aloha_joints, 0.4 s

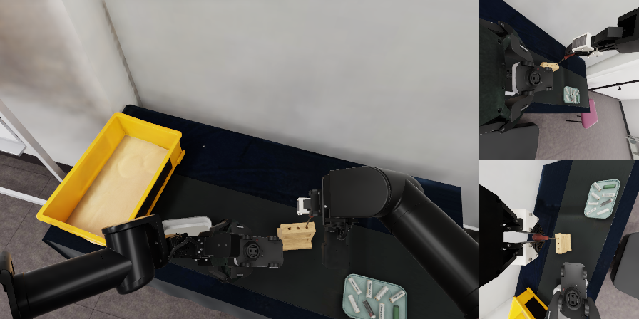R joints -70 -16 86 -58 69 -47 42, 606 -50 204, 36 7 -93, -28 96 -3, 21. L joints -23 45 -61 -93 14 15 -21, 445 70 193, 38 -63 -68, -93 -29 -25, 76. Camera 179 20 1058, 51 17 -84, 31 -95 0
[-0.394, 0.786, -1.063, -1.629, 0.248, 0.258, -0.364, 0.92, -1.213, -0.283, 1.503, -1.017, 1.202, -0.825, 0.730, 0.25]

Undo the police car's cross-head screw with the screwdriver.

[-0.394, 0.786, -1.063, -1.629, 0.248, 0.258, -0.364, 0.43, -1.192, -0.262, 1.523, -0.976, 1.237, -0.803, 0.689, 0.00]
